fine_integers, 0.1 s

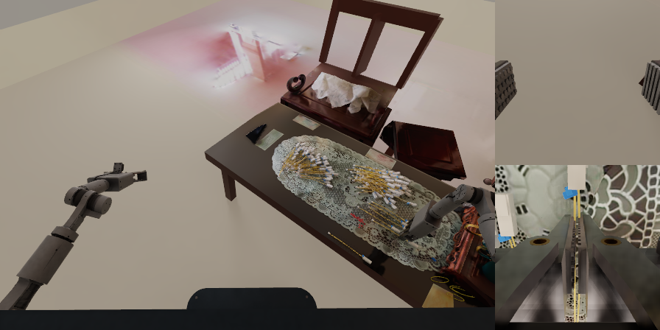R 398 -582 25, 1 0 -100, -78 63 0, 2. L 600 452 177, 72 3 -69, 1 -100 -2, 81. Base. Camera 64 2 912, 61 1 -79, 0 -100 -1
39754,-58201,2528,-13521,28300,-31,171,59988,45214,17730,-28647,-25,-12232,8060,0,0,0

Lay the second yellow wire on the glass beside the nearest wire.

39630,-57882,3527,-13559,28304,-16,244,59979,45220,17710,-28645,-9,-12228,8060,-1,0,-1
